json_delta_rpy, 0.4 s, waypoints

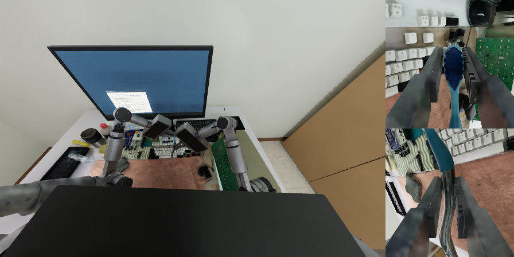R 458 96 145, 7 69 -72, -23 -69 -68, 10. L 549 107 131, 17 -69 -71, 7 -71 70, 16. Base. Head 0 50. Camera 145 -3 666, 66 1 -75, 3 -100 1

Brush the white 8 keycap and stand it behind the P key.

{"right": {"position": {"x": -8.7, "y": -2.6, "z": 0.5}, "rotation": {"roll": -0.2, "pitch": -0.1, "yaw": -0.7}, "grip": 0.00}, "left": {"position": {"x": -1.0, "y": -0.6, "z": 1.2}, "rotation": {"roll": 0.0, "pitch": 0.1, "yaw": -0.1}, "grip": 0.00}}
